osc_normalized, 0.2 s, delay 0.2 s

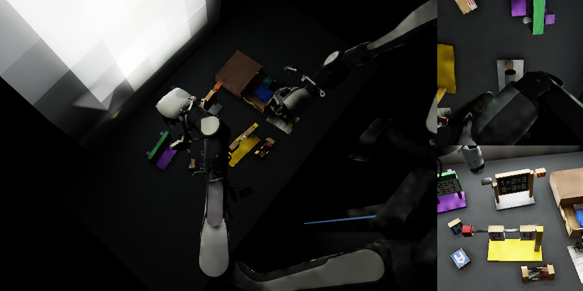R 380 -177 26, 17 1 -99, -4 100 0, 39, tips -48 -103 67, -48 -39 72, -30 -74 2, -42 -74 -12, -52 -71 -29. L 542 119 171, 3 -26 -97, 100 9 0, 30, tips 11 -97 78, 11 -41 79, 18 -73 14, 36 -72 6, 55 -70 -2. Camera 239 317 1011, 19 -21 -96, -76 -65 0

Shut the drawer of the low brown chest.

[0.000, 0.002, -0.004, 0.002, 0.001, 0.010, 1.00, -0.002, 0.050, -0.011, -0.001, -0.045, -0.013, 0.000, 0.000, 0.000, 0.000, 0.000, 0.000, 0.000, 0.000, 0.000, 0.000, 0.000, 0.000, 0.000, 0.000, 0.000, 0.23, 0.000, 0.000, 0.000, 0.000, 0.000, 0.000, 0.000, 0.000, 0.000, 0.000, 0.000, 0.000, 0.000, 0.000, 0.000]
